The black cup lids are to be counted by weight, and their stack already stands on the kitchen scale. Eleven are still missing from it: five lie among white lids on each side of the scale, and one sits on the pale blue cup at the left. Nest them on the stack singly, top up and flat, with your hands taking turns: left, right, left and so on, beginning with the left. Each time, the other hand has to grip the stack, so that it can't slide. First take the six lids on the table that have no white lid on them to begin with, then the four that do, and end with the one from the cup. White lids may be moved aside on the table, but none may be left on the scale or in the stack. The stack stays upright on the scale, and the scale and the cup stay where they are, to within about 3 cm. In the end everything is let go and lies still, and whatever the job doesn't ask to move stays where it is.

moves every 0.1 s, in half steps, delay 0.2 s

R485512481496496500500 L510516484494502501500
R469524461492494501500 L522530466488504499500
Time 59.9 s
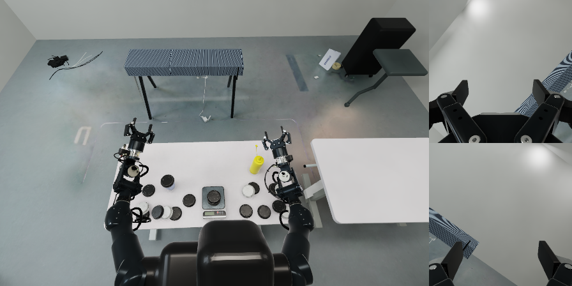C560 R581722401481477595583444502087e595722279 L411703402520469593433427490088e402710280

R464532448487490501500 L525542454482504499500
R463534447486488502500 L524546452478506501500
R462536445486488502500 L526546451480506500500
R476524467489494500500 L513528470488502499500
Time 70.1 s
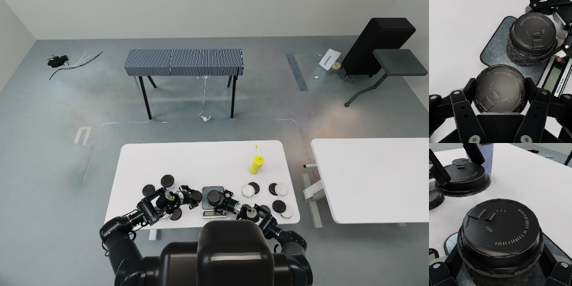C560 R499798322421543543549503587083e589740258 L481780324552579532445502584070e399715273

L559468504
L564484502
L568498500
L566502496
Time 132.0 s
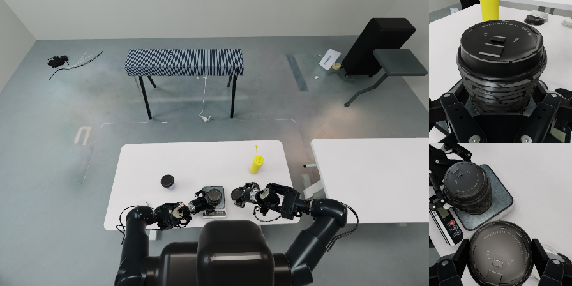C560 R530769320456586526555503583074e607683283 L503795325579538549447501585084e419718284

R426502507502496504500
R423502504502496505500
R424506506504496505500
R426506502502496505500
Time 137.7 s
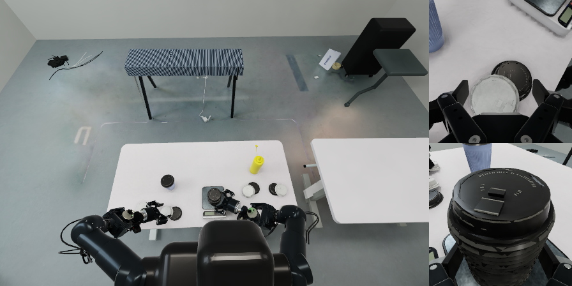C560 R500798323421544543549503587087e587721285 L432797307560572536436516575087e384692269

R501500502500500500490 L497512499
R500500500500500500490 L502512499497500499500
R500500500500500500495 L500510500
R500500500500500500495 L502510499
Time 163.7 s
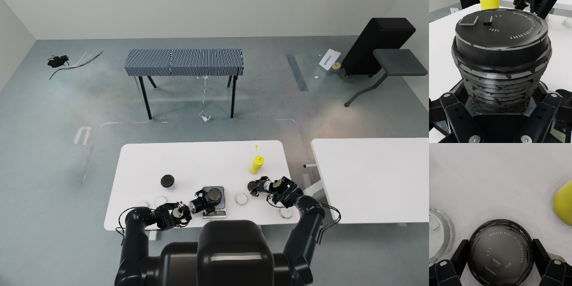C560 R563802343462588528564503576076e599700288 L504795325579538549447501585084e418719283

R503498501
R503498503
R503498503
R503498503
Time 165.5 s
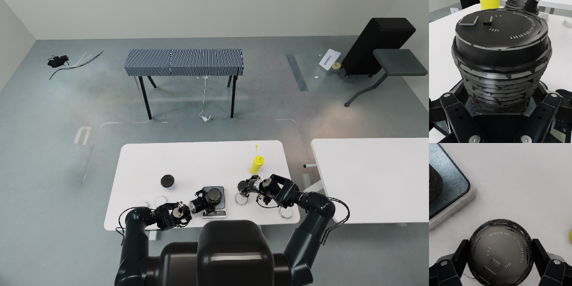C560 R542784337462589527561502579075e600687289 L504795325579538549447501585084e418719283

R405436470501490502500
R413448473501490502500
R424462477501492502500
R430470477501494502500
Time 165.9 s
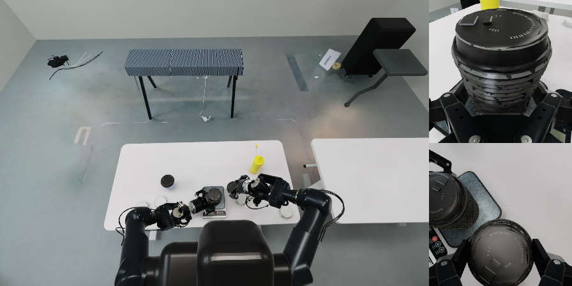C560 R525772331460588525557502582075e596682292 L504795325579538549447501585084e418719283

R428480476501494502500e447476524
R425492475500492500500e437476526
R431498478501492497500
R441508481500494500500
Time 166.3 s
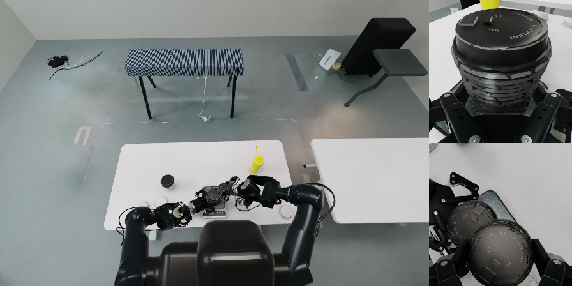C560 R510767326459588523554503584075e587680296 L504795325579538549447501585084e418719283

R451516483
R460518485501496502500e458500510
R476510491e470490507
R492514497
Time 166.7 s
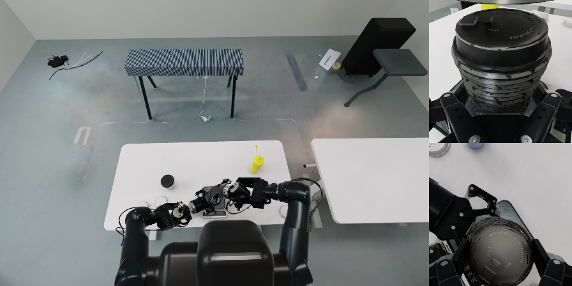C560 R500770324458588523552503586075e578680299 L504795325579538549447501585084e418719283

R497520499
R496522495
R496518495
R496516495
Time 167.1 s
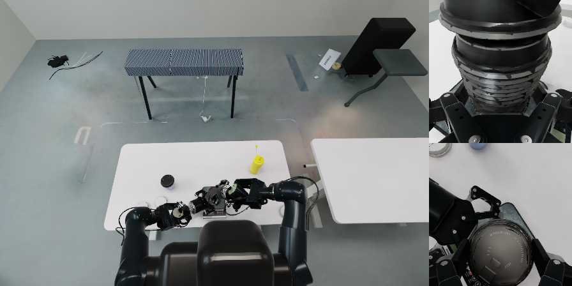C560 R499773324458588523551502586075e575680300 L504795325579538549447501585084e418719283

R496518495e488502503
R496518495e486502502
R497512497
R497506497498498501514
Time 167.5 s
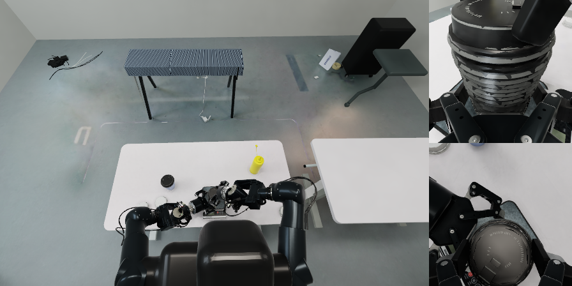C560 R499776323458588523551502586075e574682301 L504795325579538549447501585084e418719283

R497502497498498501513
R498502496500500500509
hold
R496502495
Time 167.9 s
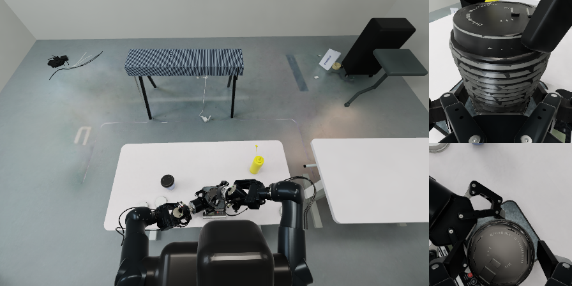C560 R499777324458588523551502586087e573682301 L504795325579538549447501585084e418719283

hold
hold
hold
hold
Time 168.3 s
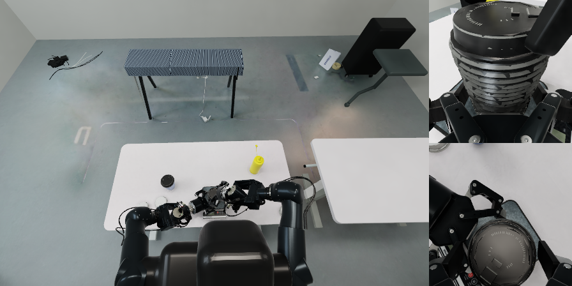C560 R499777323458588522550502586087e574682301 L504795325579538549447501585084e418719283

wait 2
R513496494502500504500 L498502501500500500514
R523494488503500507500 L498502501500500500505
R535496484508500512500 L477496488498498501500
R536496484509500516500 L460486474496496502500
R533508485507502515500 L440488474493492503500
R522516490506502513500 L433488482489490505500
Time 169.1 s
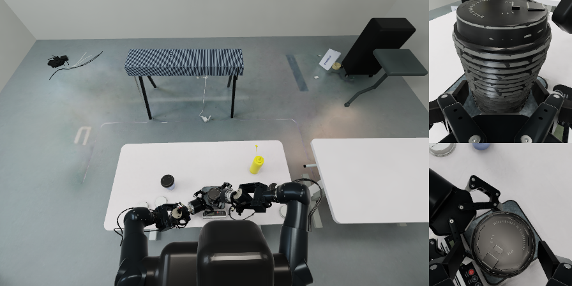C560 R503775320450582526549502587087e580683299 L499795322577540549446501584087e414717282

R516518493504502509500 L433488488489490505500
R513520494504502509500 L434488495492490506500
R510522498507500510500 L430492496490488507500
R512526497507500510500 L427494498488488508500e451470478
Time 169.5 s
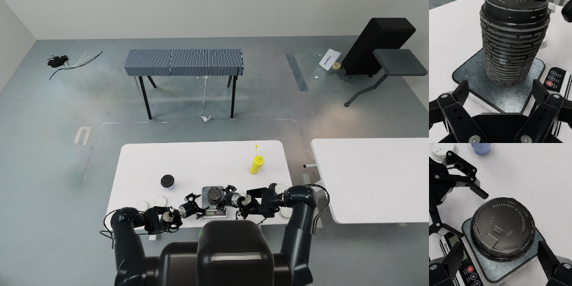C560 R506778319443576530550503587087e587687297 L486793319572547551440505579087e404711280

R511518500 L454494501493494503500e468484482
R508518499502502505500 L454496501493492503500
R503518503504500509500 L443496495491490504500
R508526499504502509500 L428494500489488505500
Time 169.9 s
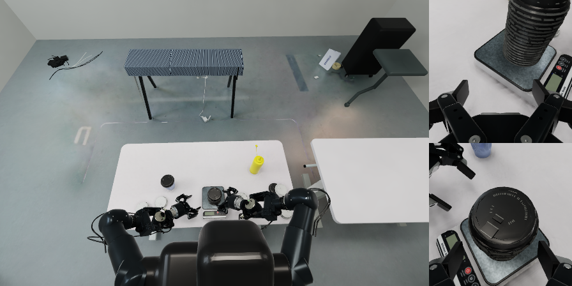C560 R507782318439572533549503587087e589691296 L475793319566554552435508575087e397707278

R506518499502502505500 L454496501493492503500
R505518498502500505500 L455496503494492505500
R501518502506498508500 L445496499491490504500
R504526498507500510500 L428496502490488507500
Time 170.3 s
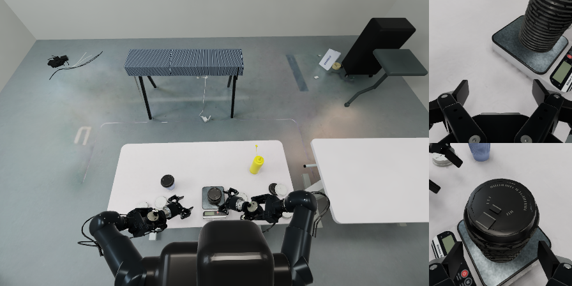C560 R507785319434566536550503587087e590697294 L463794318560560553429511569087e391701275

R501518497503500507500 L454496501494494505500
R503518497502500505500 L457494502493494503500
R500518500506500508500 L445494500491490504500
R502526499504500509500 L426496502490488507500
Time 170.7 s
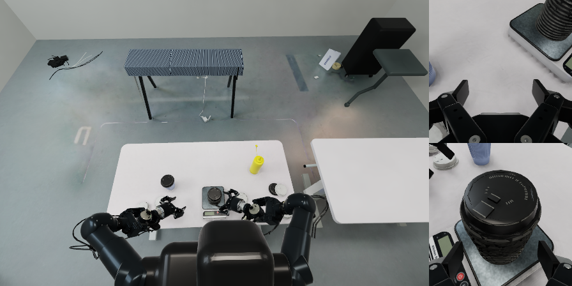C560 R507789319431561538550503587087e590701293 L452794318554566552424512564087e388697272

R501518497 L457496502495494504500
R499516498502500505500 L454496505495492504500
R496516502506500508500 L444496501489490505500
R496524502506500508500 L426498502488488508500
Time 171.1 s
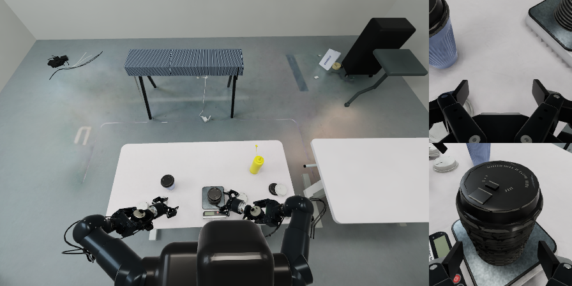C560 R507792319427555540550503587087e590707291 L440794317548572550419513558087e384692269

R497516499502500505500 L455496507495494504500e487488482
R494510501502500505500 L454496505495494504500e490492483
R487506506504498509500 L440500498491490504500
R485510507505498511500 L424502501490486507500
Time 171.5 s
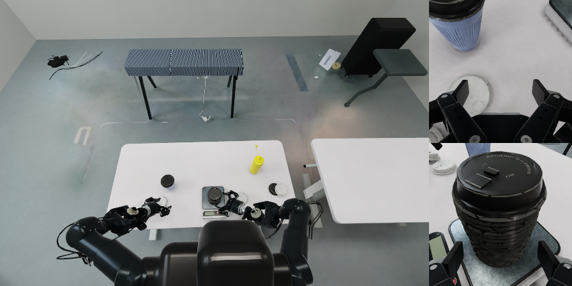C560 R506795320424550542550503587087e588712290 L429794317542577548416514552087e382689266

R491506504504500505500 L454498505495492504500
R490504502503500501500 L456498504494494505500
R485502507502500504500 L444502501490490507500
R484504509e494518492 L425502505491488509500
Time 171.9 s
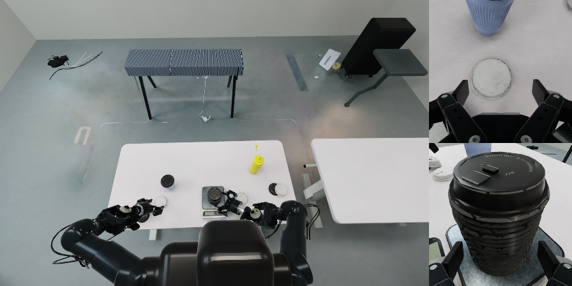C560 R504796321422546543549502587087e587716289 L417795317536582545412514545087e380687264

R491502504501500502500 L456500504495494504500
R493502503 L458504504495494504500
R491502504 L454508501491492504500
R490502507 L449508503492492506500
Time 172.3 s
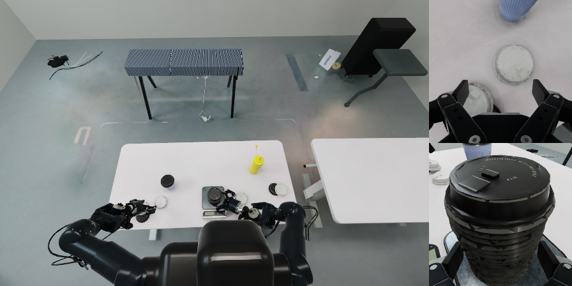C560 R501797322421544543549503587087e586718288 L405796317529586542408512538087e380686264

R491502504 L463506506495494502500
R495502502 L481504506
R498502501500500500495 L488508503498498501500
R501502502500500500495 L491512500498498501500
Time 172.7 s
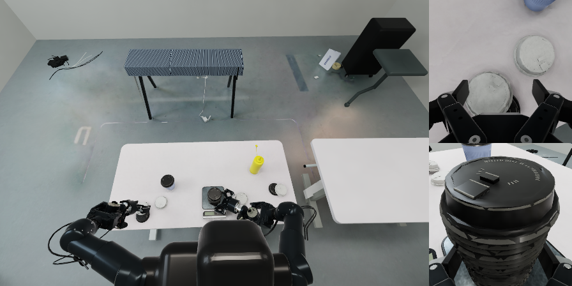C560 R500797323421544543549503587087e585718288 L396798317524589539406511532087e380686264

R500502500500498500490 L491514500498498501500
R500500500500500500490 L494512501
R500502500500500500495 L496510502498500501500
R499502498500500500495 L495510502
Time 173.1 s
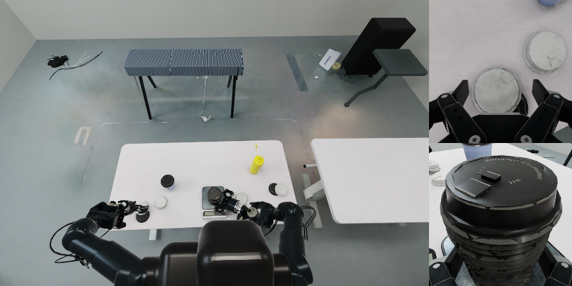C560 R500797323421543543549503587083e584719288 L393800316522590538405510530087e381688265

R500502500500500500495 L495510504497500499500
R500502500500500500505 L497508503
L503504503
L507502501
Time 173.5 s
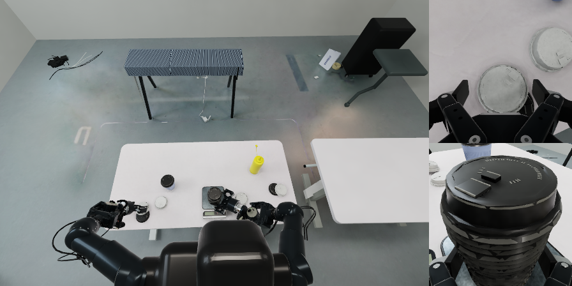C560 R500797323421543543549503587083e584719288 L390802316521591536405510529087e381689265

L508502503
L508500503
L506500504
L505500502
L503500503
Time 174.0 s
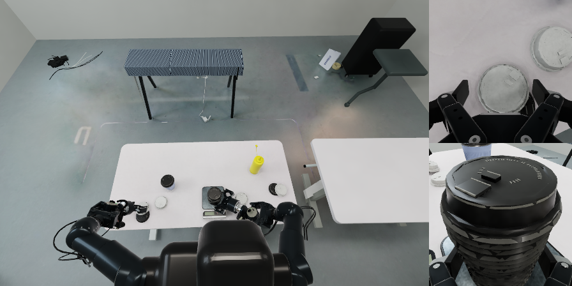C560 R500797323421543543549503587083e584719288 L391802316521591536405511529087e382690266

hold
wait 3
L503512497
L505526496501500502500
L506530493
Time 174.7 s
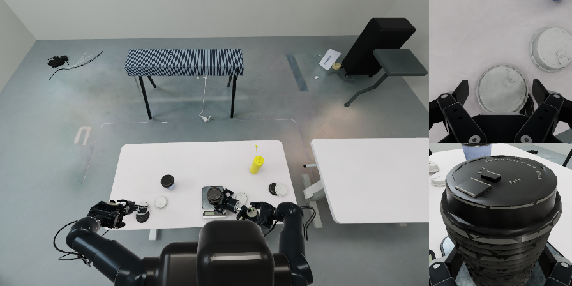C560 R500797323421543543549503587083e584719288 L391803317522591536405511530087e382691266

L505526496
L501514497498500501495
L501506497498500501495
L499500498500500500490
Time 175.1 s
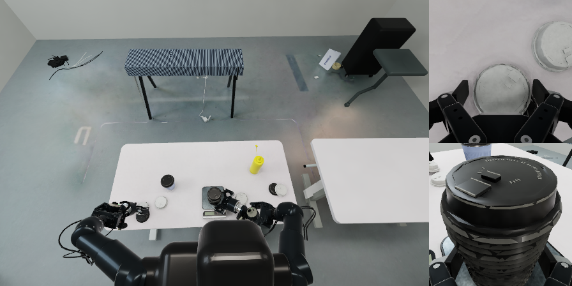C560 R500797323421543543549503587083e584719288 L392807316521591536405510530086e383694267

L500500500500500500490
L500500500500498500490
L499500498500498500490
L499500498500500500490
